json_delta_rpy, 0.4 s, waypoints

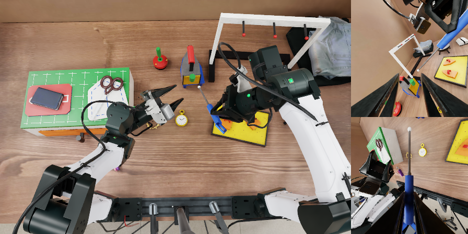R 252 -80 256, 2 64 -77, -22 -75 -62, 16. L 322 29 230, 53 -85 1, -71 -44 -55, 42. Camera 25 35 903, 32 0 -95, -2 -100 0

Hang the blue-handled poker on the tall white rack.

{"right": {"position": {"x": 28.1, "y": 47.8, "z": 20.5}, "rotation": {"roll": 5.2, "pitch": 7.8, "yaw": -6.8}, "grip": 0.00}, "left": {"position": {"x": -15.0, "y": 13.8, "z": 11.8}, "rotation": {"roll": -3.8, "pitch": -8.4, "yaw": 7.4}}}
